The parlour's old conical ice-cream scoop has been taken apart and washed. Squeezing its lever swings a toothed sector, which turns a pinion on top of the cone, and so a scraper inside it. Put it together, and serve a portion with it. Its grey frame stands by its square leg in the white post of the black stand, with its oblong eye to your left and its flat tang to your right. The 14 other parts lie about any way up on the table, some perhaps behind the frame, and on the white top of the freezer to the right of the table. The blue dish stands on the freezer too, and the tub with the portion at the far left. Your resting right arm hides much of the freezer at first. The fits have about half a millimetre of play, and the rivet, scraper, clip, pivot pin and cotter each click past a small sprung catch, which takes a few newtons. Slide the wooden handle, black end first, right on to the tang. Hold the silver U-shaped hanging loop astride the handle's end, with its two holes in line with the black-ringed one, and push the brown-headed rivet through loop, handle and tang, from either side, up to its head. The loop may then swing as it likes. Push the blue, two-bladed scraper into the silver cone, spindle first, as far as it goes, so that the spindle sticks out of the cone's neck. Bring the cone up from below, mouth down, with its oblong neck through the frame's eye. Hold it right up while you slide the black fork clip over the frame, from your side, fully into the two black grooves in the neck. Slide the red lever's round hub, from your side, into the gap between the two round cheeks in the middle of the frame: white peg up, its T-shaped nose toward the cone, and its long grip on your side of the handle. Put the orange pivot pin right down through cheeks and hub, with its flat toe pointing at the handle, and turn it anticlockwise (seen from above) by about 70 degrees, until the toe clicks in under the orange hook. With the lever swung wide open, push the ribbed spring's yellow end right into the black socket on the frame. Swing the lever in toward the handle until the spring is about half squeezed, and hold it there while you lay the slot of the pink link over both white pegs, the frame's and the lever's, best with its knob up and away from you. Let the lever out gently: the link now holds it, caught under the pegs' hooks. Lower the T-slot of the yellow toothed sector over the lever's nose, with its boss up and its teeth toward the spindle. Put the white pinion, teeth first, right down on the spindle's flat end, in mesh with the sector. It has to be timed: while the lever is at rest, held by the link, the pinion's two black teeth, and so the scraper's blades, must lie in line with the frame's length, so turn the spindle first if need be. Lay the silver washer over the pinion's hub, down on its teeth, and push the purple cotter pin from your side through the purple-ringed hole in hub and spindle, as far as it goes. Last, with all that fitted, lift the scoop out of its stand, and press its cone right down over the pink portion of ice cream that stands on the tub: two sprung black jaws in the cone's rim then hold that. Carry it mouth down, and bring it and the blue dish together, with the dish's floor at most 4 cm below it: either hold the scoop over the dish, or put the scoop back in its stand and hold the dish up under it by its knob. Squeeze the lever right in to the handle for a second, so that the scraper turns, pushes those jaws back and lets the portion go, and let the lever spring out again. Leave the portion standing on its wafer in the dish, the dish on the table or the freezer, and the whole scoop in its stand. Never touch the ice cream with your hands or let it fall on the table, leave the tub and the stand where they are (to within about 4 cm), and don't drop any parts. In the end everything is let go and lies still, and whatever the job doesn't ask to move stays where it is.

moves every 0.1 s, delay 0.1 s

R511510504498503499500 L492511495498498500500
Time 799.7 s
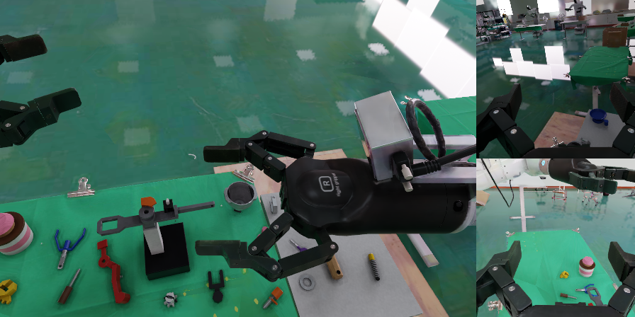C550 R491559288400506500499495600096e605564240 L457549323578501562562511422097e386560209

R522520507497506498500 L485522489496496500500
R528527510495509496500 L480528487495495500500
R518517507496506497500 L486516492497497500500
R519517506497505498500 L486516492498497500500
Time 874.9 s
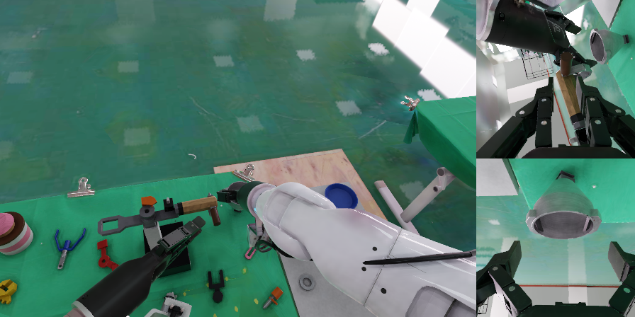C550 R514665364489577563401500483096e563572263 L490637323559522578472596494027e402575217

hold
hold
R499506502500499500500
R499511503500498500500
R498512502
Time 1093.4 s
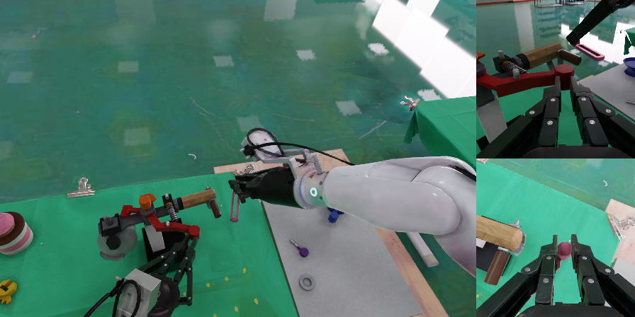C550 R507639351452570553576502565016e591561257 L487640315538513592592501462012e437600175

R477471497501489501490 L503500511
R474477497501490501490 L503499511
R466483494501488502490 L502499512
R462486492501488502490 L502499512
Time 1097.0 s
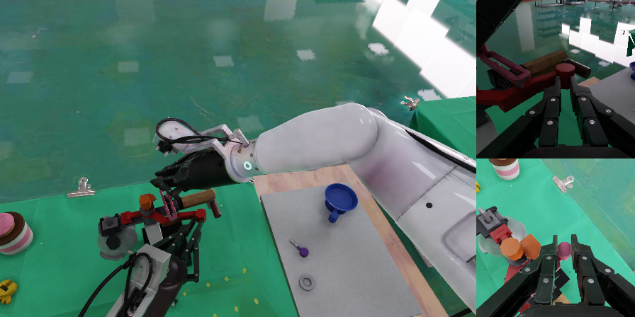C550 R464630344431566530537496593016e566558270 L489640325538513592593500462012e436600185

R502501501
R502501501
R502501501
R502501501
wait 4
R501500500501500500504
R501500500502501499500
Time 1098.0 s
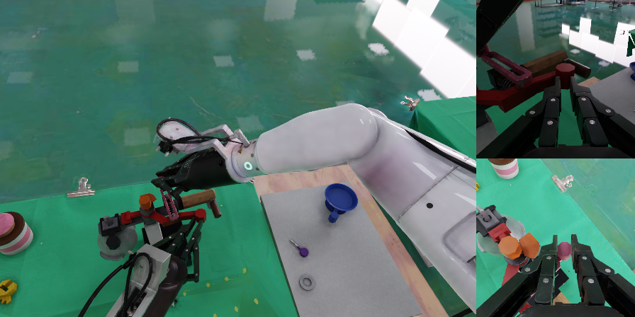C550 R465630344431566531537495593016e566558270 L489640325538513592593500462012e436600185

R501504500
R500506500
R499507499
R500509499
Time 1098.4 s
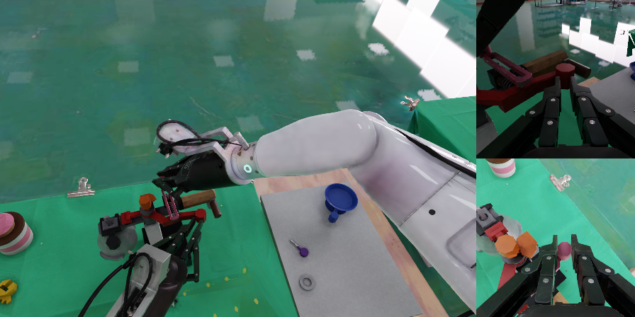C550 R465631345432566532537493592016e567559270 L489640325538513592593500462012e436600185

R500507499
R500504499
R500503499
R500502499
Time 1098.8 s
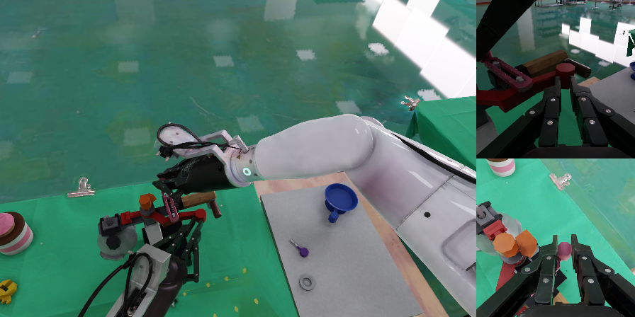C550 R465633345432566532537493592016e567560270 L489640325538513592593500462012e435600185

R500502499
R500502499
R500502499
hold
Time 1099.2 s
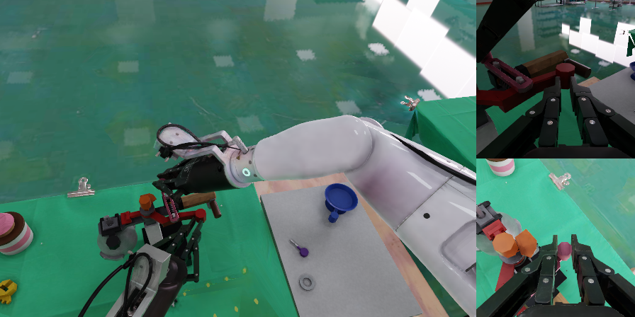C550 R465633345432566533538493592016e567560269 L489640325538513592593500462012e435600185

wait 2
R500500499500500500514
R500500499500500500513
R500498500500500500510
R500497502
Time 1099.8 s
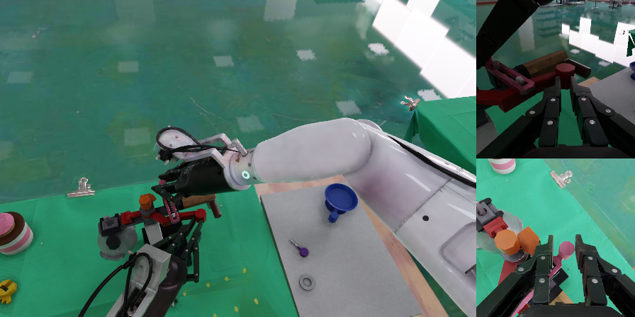C550 R465634344433566532538493592026e567560269 L489640325538513592593500462012e435600185

R500497502
R500497502
R500498501
R504494499
R509491496
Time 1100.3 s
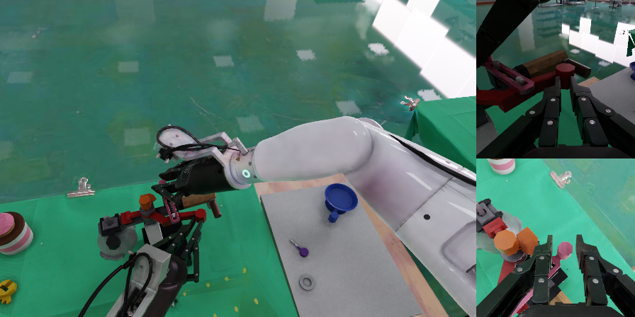C550 R465633344432566532538493592028e568560269 L489640325538513592593500462012e435600185

R517485494 L500503495
R521483492 L500505492
R517488496 L500505493
R509496499 L500505492
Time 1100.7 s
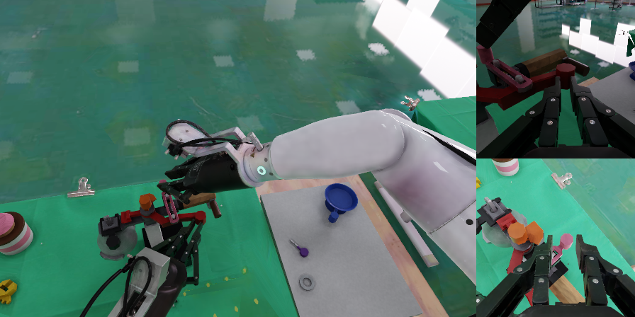C550 R470627341432566532538493592028e574558268 L489640324538512592593501462012e436600184

L499507488
L498507486e493499493
L498505486e491498492
L498504490
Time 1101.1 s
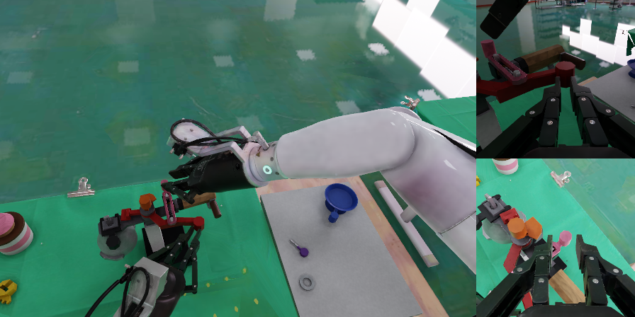C550 R472627341432566532538493592028e576557268 L488641320537512592593501462012e435600182

L498503491
L498503491
L498503491
L498502492
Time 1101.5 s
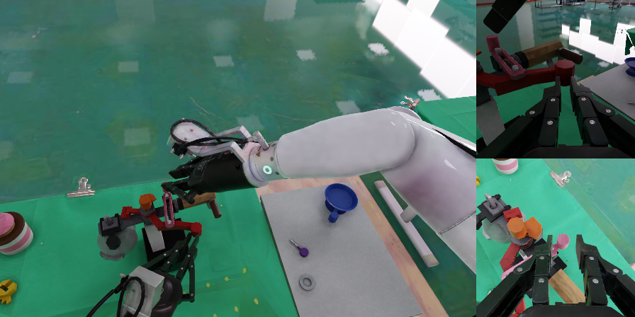C550 R472627341433566532538493592028e576557268 L488642317538512592593500462012e433600179

L497502491
L495503491
L496503493
L498502497
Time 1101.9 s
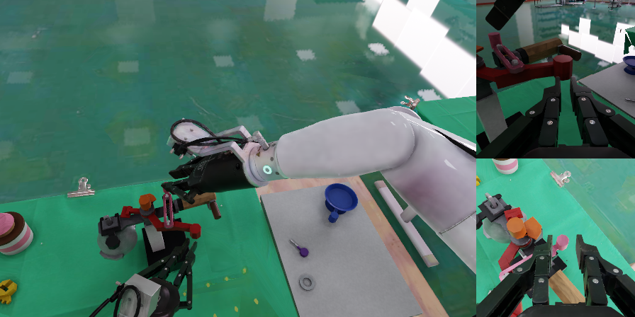C550 R472627341433566532538493592028e576557268 L487642314538512592592501462012e432600177

Le496499503
Le496499503
hold
hold
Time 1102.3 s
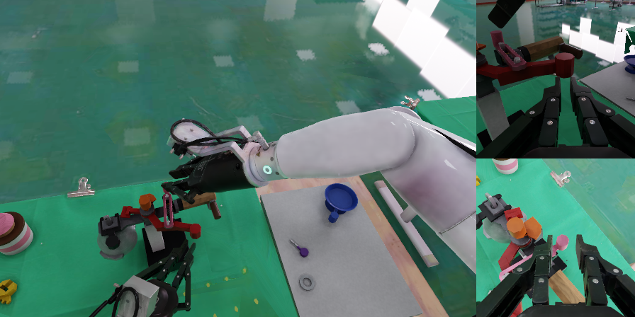C550 R472627341433566532538493592028e576557268 L486642314537513592593501462012e431599177

hold
hold
hold
hold
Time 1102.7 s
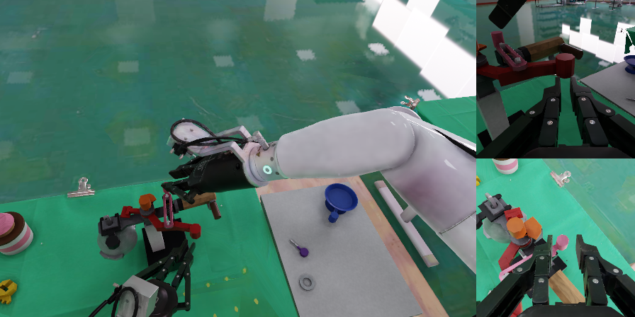C550 R472627341433566532538493592028e576557268 L486642314537512592593501462012e431599177

hold
hold
L486501493499498500540
L473501486498496500540
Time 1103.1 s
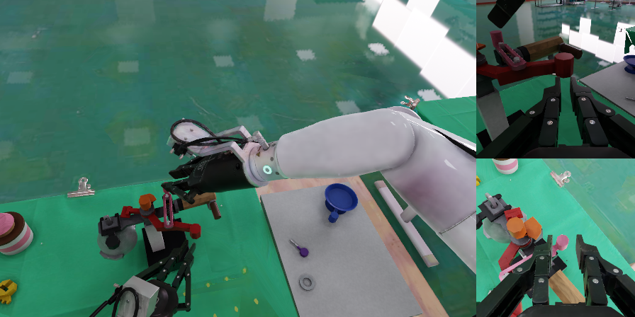C550 R472627341433566532538493592028e576557268 L486642313537512592593500462017e430599176

L468504484497495500532
L468507489497494500513
L465511493497493500500
L463513494496493500500
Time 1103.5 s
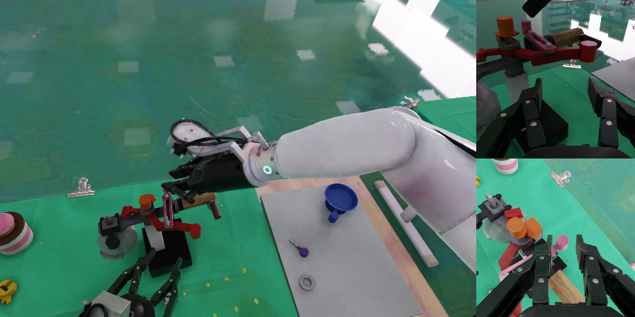C550 R472627341433566532538493592028e576557268 L475643308532515594595499468053e427598169

L474509496497496500500
L475508496497496500500
L469511495497494501500
L463514494496493501500
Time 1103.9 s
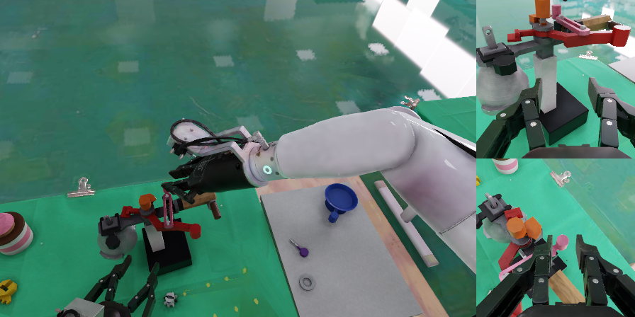C550 R472627341433566532538493592028e576557268 L462647306524520595597498476054e426596165

L475510496497495500500
L474508497497495500500
L469509496497494500500
L463512495496494500500
